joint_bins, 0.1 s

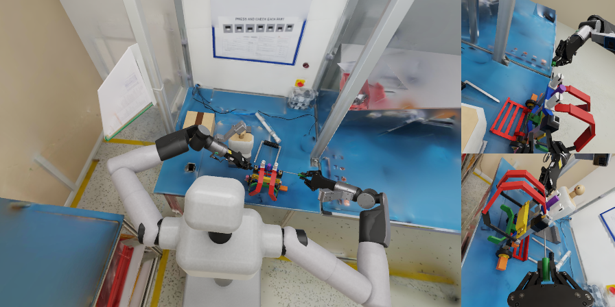R joints -70 60 69 -109 40 -39 63, 313 -322 192, 48 80 -36, 69 -10 71, 12. L joints -85 40 83 -105 -95 47 -22, 350 -90 183, -12 -81 -58, -91 -13 38, 21. Camera -199 -34 1173, 52 3 -85, 7 -100 1

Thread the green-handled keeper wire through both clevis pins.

128 128 127 125 126 130 125 0 128 128 128 128 128 128 128 72
